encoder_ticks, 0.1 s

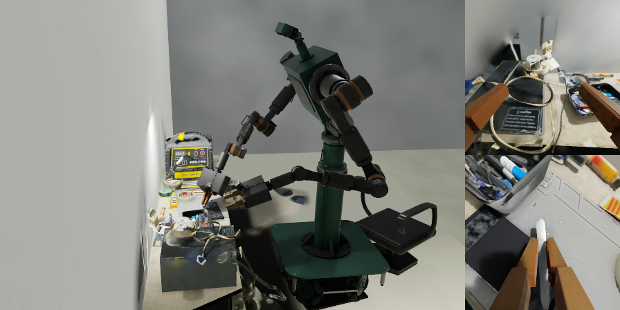R joints 162 -108 8 43 23 -42 -152, 507 64 43, 43 39 -81, 73 -68 7, 7. L joints -84 -93 106 -133 31 32 -20, 429 436 227, 94 2 -34, 2 -100 -2, 72. Camera 550 1778 898, -9 -93 -34, -99 10 0
3892,822,2138,2539,2307,1572,319,7,1089,994,3251,530,2401,2410,1822,72

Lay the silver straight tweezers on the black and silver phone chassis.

3884,813,2149,2535,2300,1567,320,5,1089,994,3251,530,2401,2410,1822,72
